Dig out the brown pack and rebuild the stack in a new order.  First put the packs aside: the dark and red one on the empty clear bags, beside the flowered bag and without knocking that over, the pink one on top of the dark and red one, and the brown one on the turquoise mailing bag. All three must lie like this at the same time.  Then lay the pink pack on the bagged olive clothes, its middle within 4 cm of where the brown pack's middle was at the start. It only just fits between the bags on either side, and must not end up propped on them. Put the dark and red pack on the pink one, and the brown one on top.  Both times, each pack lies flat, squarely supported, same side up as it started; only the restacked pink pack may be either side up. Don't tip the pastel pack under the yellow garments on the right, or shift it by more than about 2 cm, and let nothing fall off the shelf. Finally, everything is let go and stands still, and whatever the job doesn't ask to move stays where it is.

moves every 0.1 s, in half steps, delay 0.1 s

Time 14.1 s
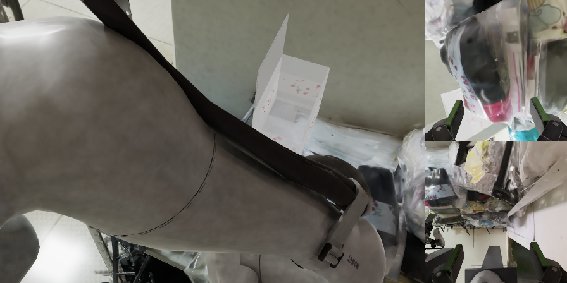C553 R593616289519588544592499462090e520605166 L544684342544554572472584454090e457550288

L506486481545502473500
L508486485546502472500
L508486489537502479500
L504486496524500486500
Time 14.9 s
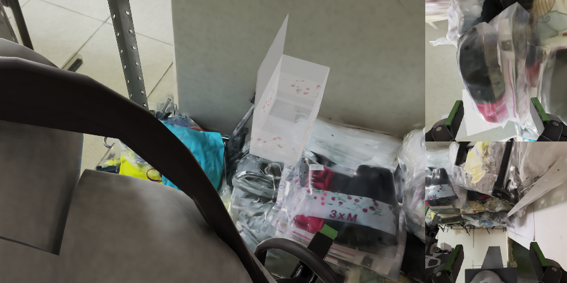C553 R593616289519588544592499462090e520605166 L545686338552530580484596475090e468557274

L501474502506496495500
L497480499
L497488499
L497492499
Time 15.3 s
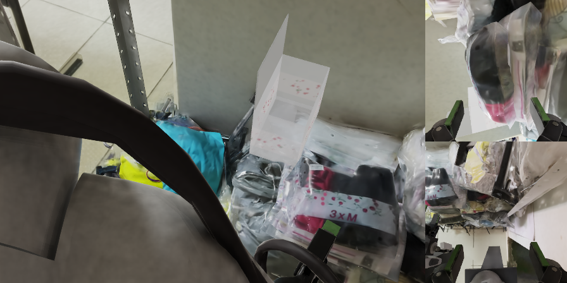C553 R593616289519588544592499462090e520605166 L545683339551526582487597478090e467557274

L495496503
L494498501
L494500501
L496500500
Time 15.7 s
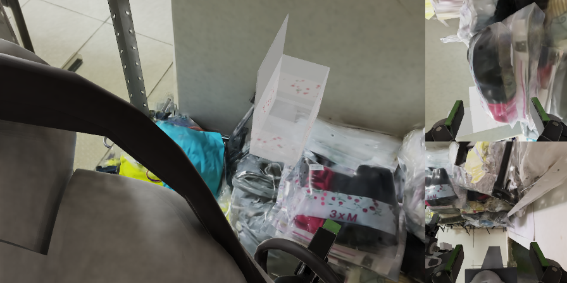C553 R593616289519588544592499462090e520605166 L545682339551525582488597478090e467556274

hold
hold
hold
hold
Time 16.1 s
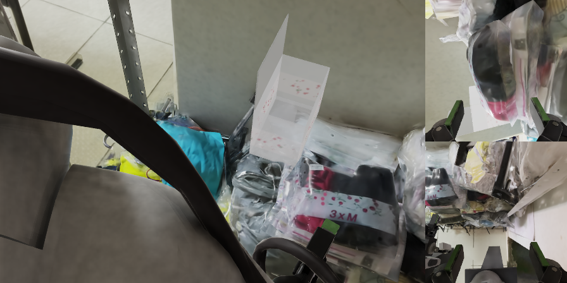C553 R593616289519588544592499462090e520605166 L545682339551526582487597478090e466555275

hold
L505502509487500509500
L508502516473500518500
L512504523459500525500
L517500529451500527500
L522496534448502526500
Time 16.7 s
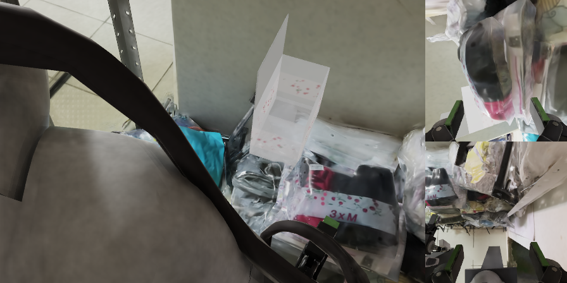C553 R593616289519588544592499462090e520605166 L545684340547538580479592468090e463553280

L522494534448502526500
L520496530448504526500
L519498529451502527500
L517506520464502518500
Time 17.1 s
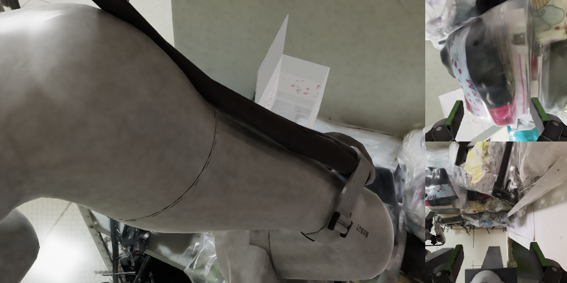C553 R593616289519588544592499462090e520605166 L546683345539563567467577446090e456549291

L519514515480504510500
L515524508491504505500
L514532502495502503500
L513536504
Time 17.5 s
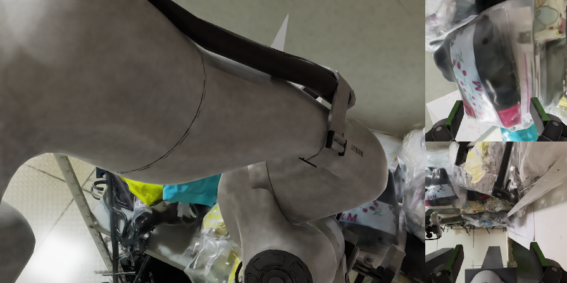C553 R593616289519588544592499462090e520605166 L547683347536572559463569438090e456549294

L515536508
L516534510
L514528511
L513524509
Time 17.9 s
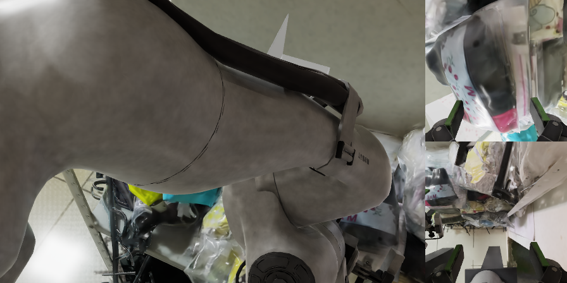C553 R593616289519588544592499462090e520605166 L547685347535573559461569438090e459550292

L513520507
L513516504
L513516503
L511516504
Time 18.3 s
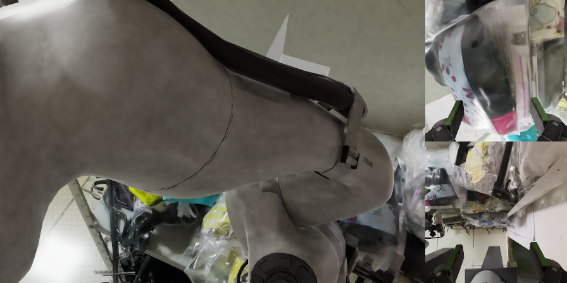C553 R593616289519588544592499462090e520605166 L548686348535573559461569438090e460551292

L509516504
L506512504
L504508500
L502506499
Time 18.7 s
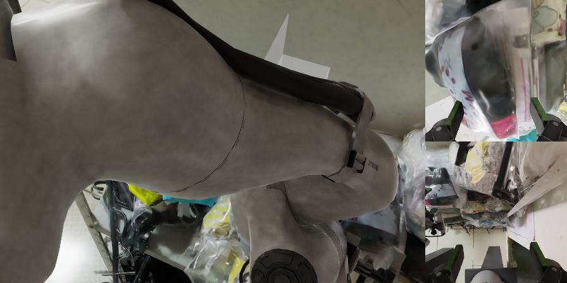C553 R593616289519588544592499462090e520605166 L549687348536573558462568438090e462552291

L498506496
L498504496
L498502496
L498502496
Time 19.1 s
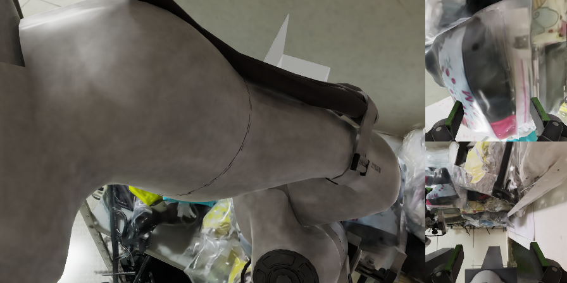C553 R593616289519588544592499462090e520605166 L549688349536573558462568438091e463552291

L498502496
L496502497
L496502497
L496502497
L496502497
L496502497
L496506496509500495500
L495508494518500491500
L495510494526500485500
L494510492531500482500
L493508490533498481500
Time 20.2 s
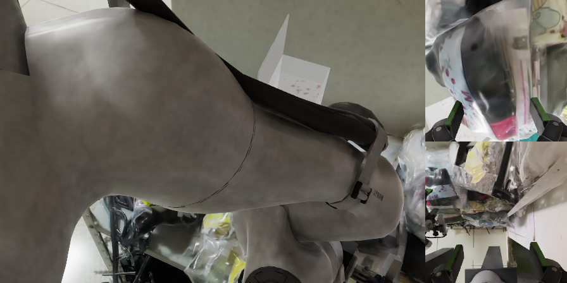C553 R593616289519588544592499462090e520605166 L549688348539568562465573442091e464553289

L491508491535498480500
L489508492535498480500
L489506492535500480500
L487506493535500480500
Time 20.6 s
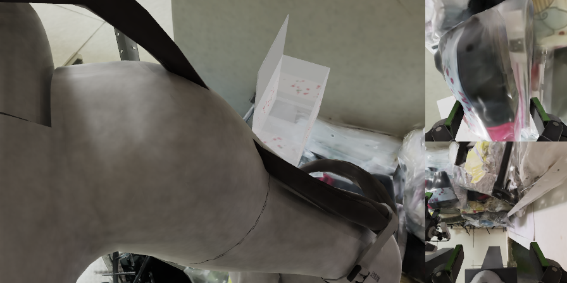C553 R593616289519588544592499462090e520605166 L549689347544554572472584454091e467554284

L487504493533500481500
L488504495526500485500
L490502498517498489500
L489498501512498492500
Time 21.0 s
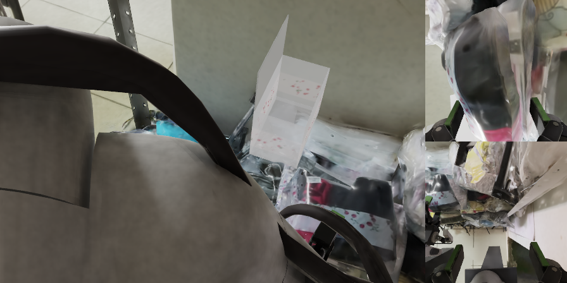C553 R593616289519588544592499462090e520605166 L548690345549540578479592467091e471558278

L488492504509496495500
L487480502510496493500
L486468498512496492500
L485454497515496490500
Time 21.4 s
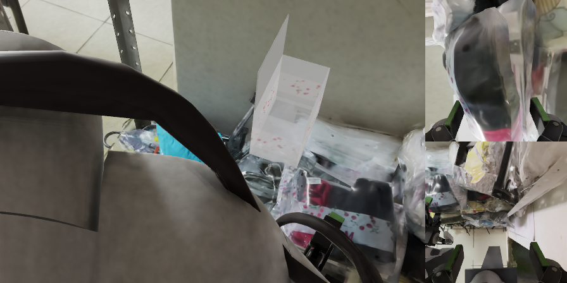C553 R593616289519588544592499462090e520605166 L548689345550536579480593469091e471558276

L485444497517496489500
L487446497515496490500
L489450501511494490500
L490454503509494491500
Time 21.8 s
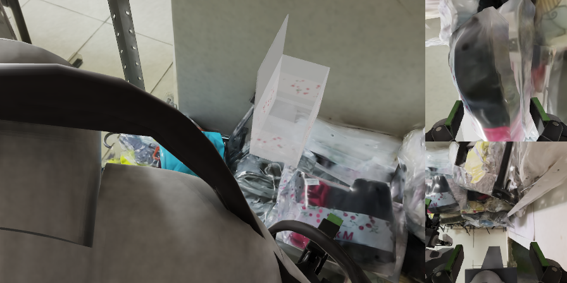C553 R593616289519588544592499462090e520605166 L547688344551532580481595474090e471558275

L494454505507494492500
L494454505507494492500
L494454505507494492500
L495460503505496493500
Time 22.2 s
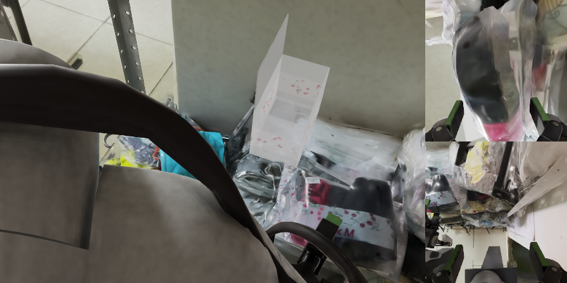C553 R593616289519588544592499462090e520605166 L547687344551531580483595475090e470558275

L495470503504498496500
L497482504
L497490504
L502498504
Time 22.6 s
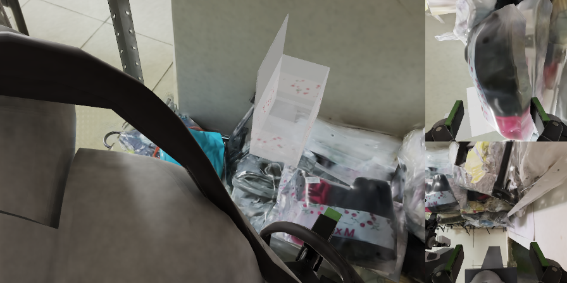C553 R593616289519588544592499462090e520605166 L546682344551528582486596476090e467556276

hold
L503504501
L504504500
L503504501
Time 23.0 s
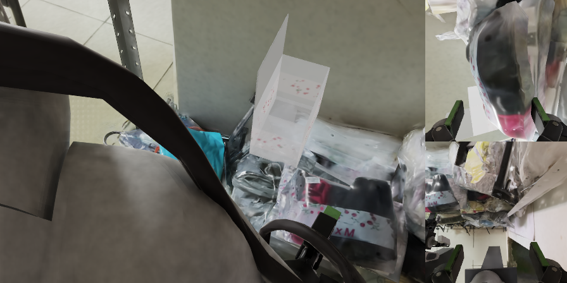C553 R593616289519588544592499462090e520605166 L546682344550528582486596476090e467556277

L503504501
L503504501
L503504501
L503504501
L504504500
L504502500
L504500500
L504500500
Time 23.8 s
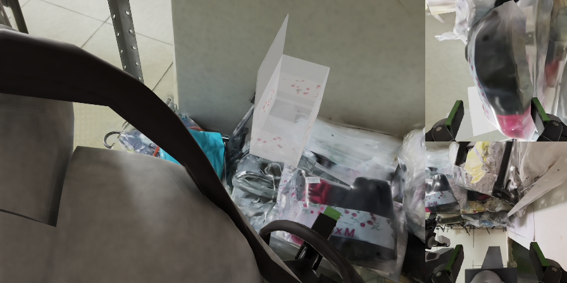C553 R593616289519588544592499462090e520605166 L546682344550527582485596477090e467556276

hold
hold
hold
hold
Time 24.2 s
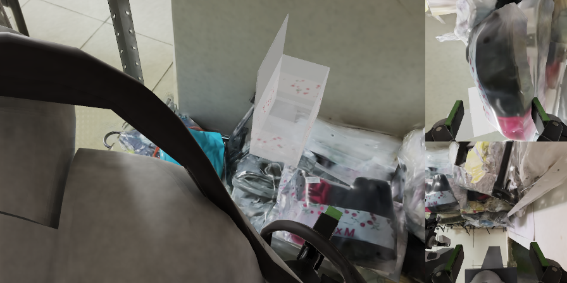C553 R593616289519588544592499462090e520605166 L547682344551527582485596477090e467556277

hold
L499490503491500505500
L498478505483500511500
L497476504480500513500
L496472500480500513500
L490476494482500509474
L486486489484502508474
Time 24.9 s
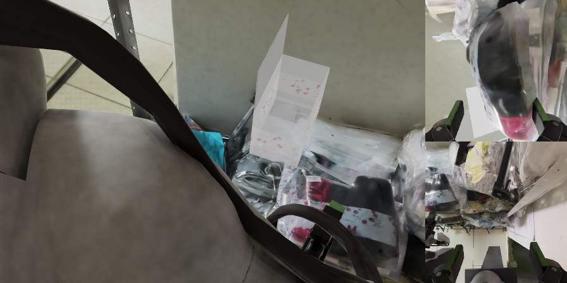C553 R593616289519588544592499462090e520605166 L547680345549533581483594471089e463553280

L481494489488502508460
L479498490490502507460
L483498493492500506460
L485498497492500506460
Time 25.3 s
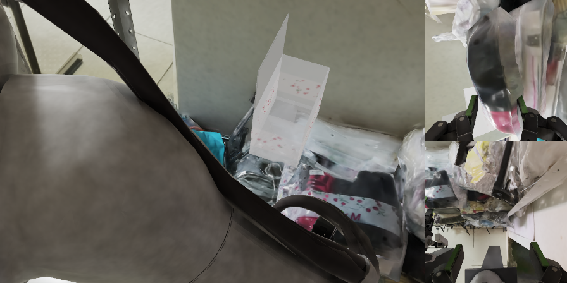C553 R593616289519588544592499462090e520605166 L547679344549537579481593468055e460551284

L487498497494500505460
L487498497494500505460
L487498500494500505460
L487498500494500505490
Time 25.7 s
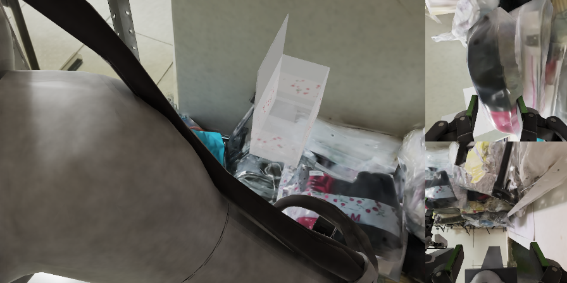C553 R593616289519588544592499462090e520605166 L546679343549538579481593467055e459551284

L488498499496500504490
L489498501
L493500499
L496502500
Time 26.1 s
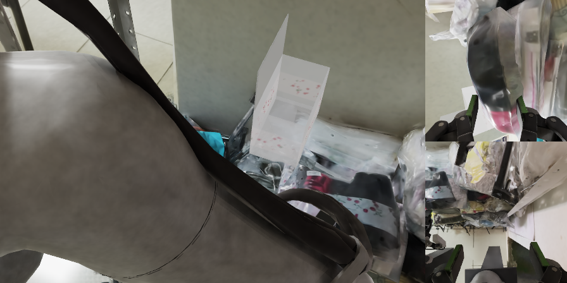C553 R593616289519588544592499462090e520605166 L545678343548540578479592466055e457550286

hold
L502498499
L502494499505500497490
L501482497512502494490
L500470496519504488490
